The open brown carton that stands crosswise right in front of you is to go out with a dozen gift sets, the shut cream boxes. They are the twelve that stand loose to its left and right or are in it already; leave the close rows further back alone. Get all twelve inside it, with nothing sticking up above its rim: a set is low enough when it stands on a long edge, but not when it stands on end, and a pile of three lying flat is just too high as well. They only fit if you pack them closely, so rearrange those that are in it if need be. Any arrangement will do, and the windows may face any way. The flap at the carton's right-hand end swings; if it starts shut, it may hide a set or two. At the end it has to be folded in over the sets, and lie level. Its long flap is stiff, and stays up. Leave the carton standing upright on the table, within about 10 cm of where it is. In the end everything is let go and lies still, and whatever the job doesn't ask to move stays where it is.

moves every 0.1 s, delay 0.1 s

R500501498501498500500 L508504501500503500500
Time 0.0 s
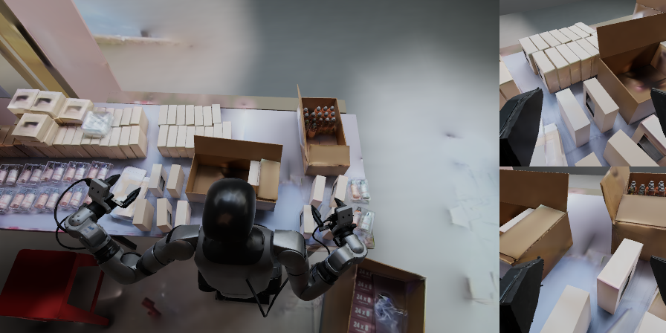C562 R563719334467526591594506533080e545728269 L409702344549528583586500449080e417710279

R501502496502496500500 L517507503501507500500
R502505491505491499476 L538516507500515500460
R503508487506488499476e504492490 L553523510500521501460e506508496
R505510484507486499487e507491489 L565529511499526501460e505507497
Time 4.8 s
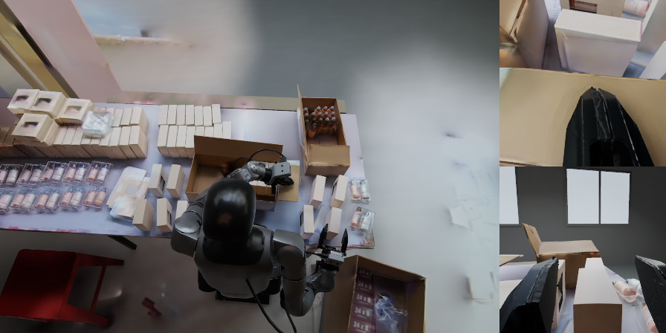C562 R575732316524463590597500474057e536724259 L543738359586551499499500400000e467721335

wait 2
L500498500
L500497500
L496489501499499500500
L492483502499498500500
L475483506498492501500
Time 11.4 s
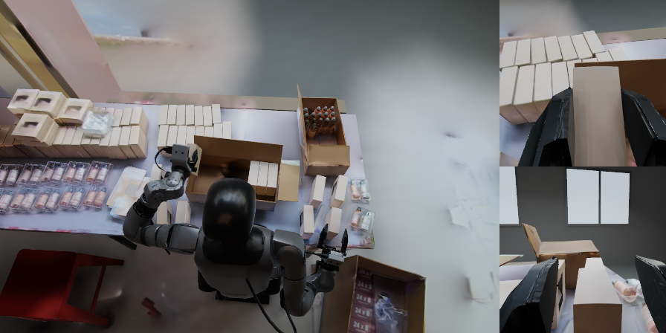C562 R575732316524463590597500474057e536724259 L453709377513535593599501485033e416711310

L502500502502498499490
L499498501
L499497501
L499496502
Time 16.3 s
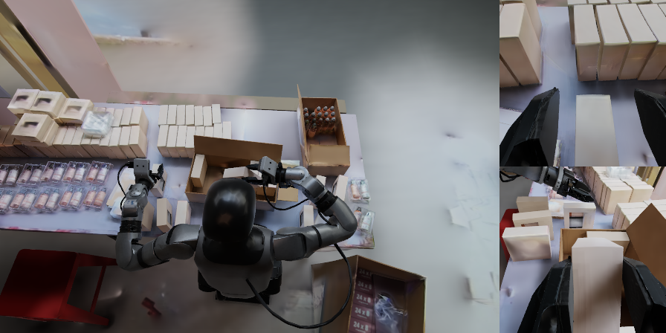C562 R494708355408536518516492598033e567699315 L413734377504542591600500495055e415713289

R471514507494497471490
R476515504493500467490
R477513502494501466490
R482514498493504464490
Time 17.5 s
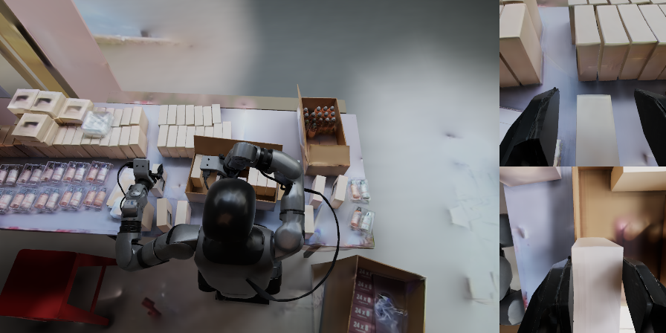C562 R476720352466594502513503599033e529677341 L413734377504541591600500496055e415713289

R496490503503500502490
R496492502
R498495501
R499497501
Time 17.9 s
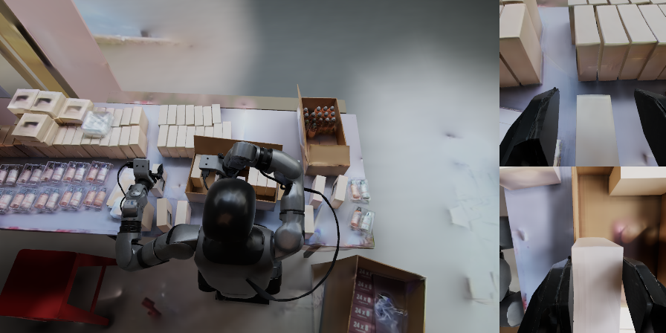C562 R476718353465593504513501599033e528676341 L413734377504541591600500496055e415713289

hold
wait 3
R500504501 L500504500499500501500
R501507503499500500490 L500508500497500501500
R502519504497500499490 L500518500494500501500
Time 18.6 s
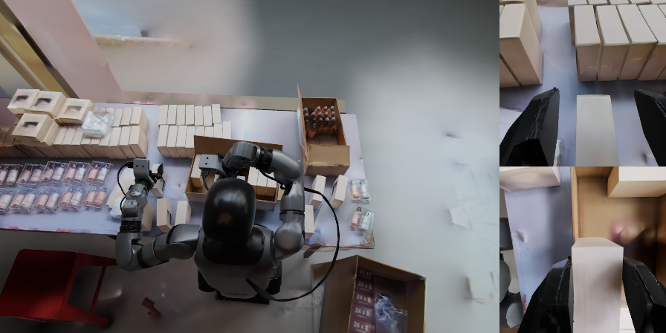C562 R475717353463593503512502599033e529677341 L413734377505542591600499495055e415713289

R503529505496501498490 L499527500491500501500
R502538505494500499490e503512502 L498527500492500501500
R500541504493500500490e501514502 L499523499493500501500
R501543506493500500490 L499513499496500501500
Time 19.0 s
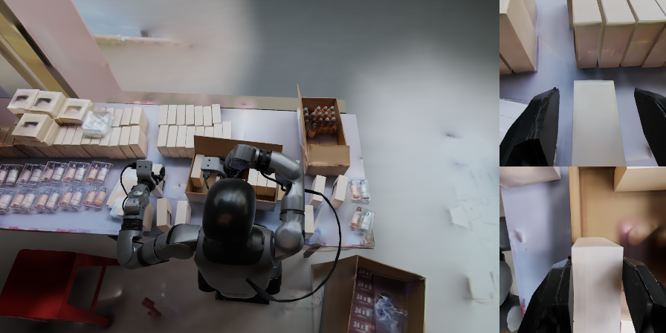C562 R476728354463593496513509599033e529681341 L413742377504549587600499495055e415714290

R501543505493500499490 L500506500
R500534502496499499490 L499502500499500501460
R501528500498499499490 L499501500499500501460
R501518497 L499500500499500501460
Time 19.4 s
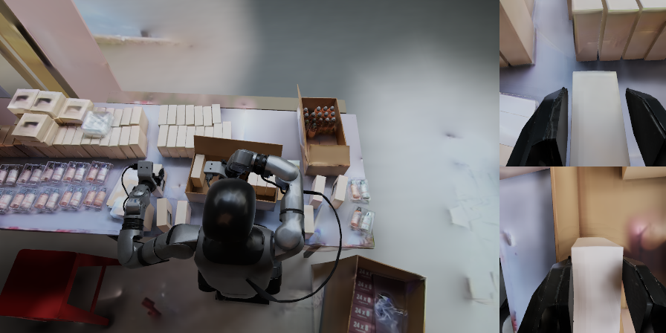C562 R476741355463592490514516598033e529686342 L413743376504550587600499495033e415714291

R500512495 L499500500499500501467
R500506496 L499496500499500500467
R500504496 L500492500500500500467
R500502496 L505481502
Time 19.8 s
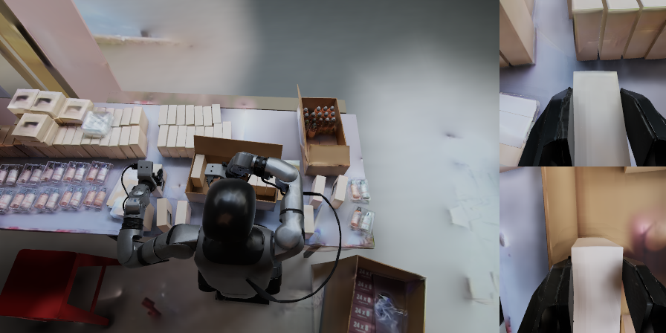C562 R476743355463593491514515598033e529688342 L413743376504552586600500495033e415713291

R500502496 L510469505502501500490
R500499497499499500514 L521460508504502500490
R500497497499500500508 L528456509505502500490
R500487497499500500506 L536454509507503499490
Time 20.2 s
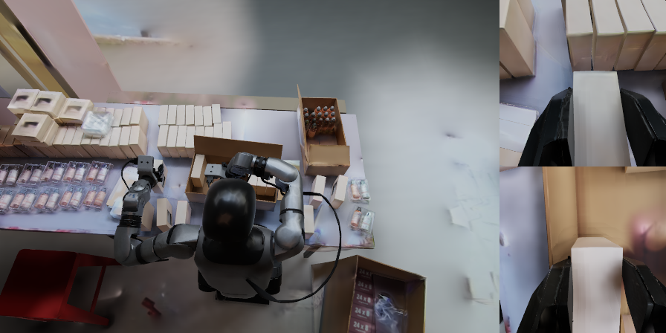C562 R476743354463593490513516598042e529687342 L418732378505549587600501494033e414710293

R500479499 L537456507507503499490
R505476500500502501500 L538461505507503499490
R509479499500506503500 L539463505507502499490
R520487501501513507500 L541468504507502499490
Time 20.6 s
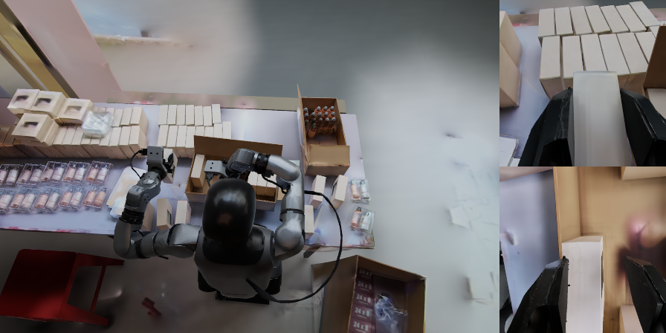C562 R478735356462592493517514597041e533686341 L431716381507540591600501492033e413708299

R526492501501517510500 L544475502505502499490
R533495501503521512515 L544483501504502498490
R535494503506523512515 L544488501503501498490e504497527
R540493505508526513509 L542499500e507502528
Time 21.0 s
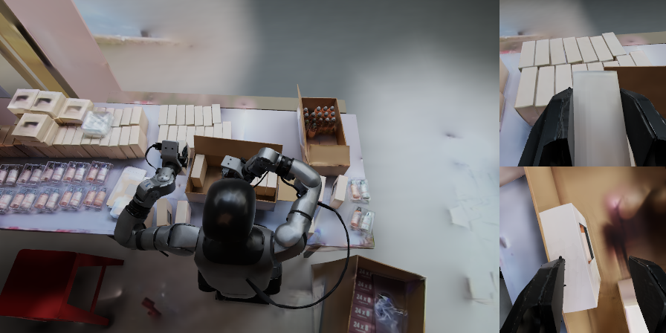C562 R491735358452587509542514590055e550690334 L446707381510533594599502489033e414707307

R543492506510527513500 L541505499500501498490
R546492508512528512500 L537516498497502499490
R543490509513527512500e540509448 L534518498498502499490
R544491510513527509500e531504448 L521514499
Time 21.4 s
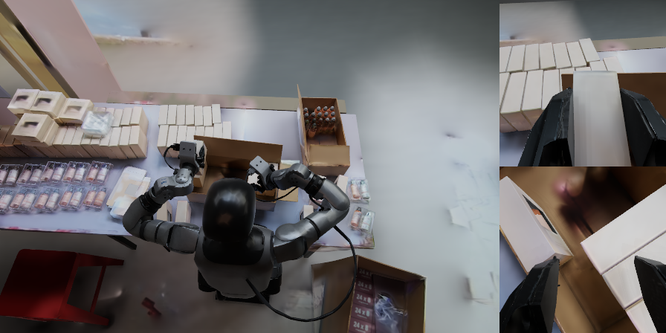C562 R510735359451579536571512570056e567693318 L460709381513533594599500487033e417709315

R547488515515528507500 L513510500
R550488517516529504500 L504503501
R551489516515529503500 L503499501
R552489515515529502500 L501498501
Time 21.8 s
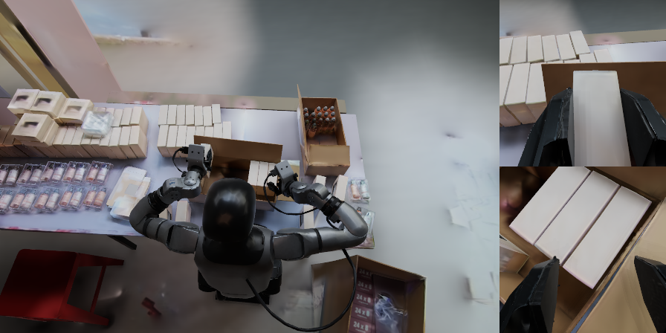C562 R530735361466571562591508541056e574691301 L463712380512534593599500487033e419711318

R556491514514530501500 L501497501
R559491513514531499500e502493476 L501497501
R562490513514531498500e501502479 L501497501
R564493508511530497500 L501498501
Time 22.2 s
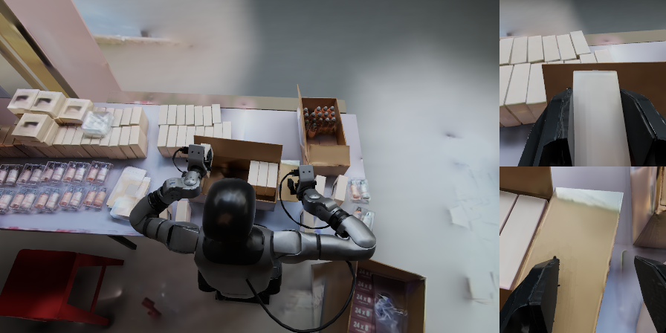C562 R551735363495563577600504504056e575687291 L463712380512533594599500487033e419711318

R564493507510528496500
R546495504507520497500
R531498501505513497500
R514500499502506498500e500507495
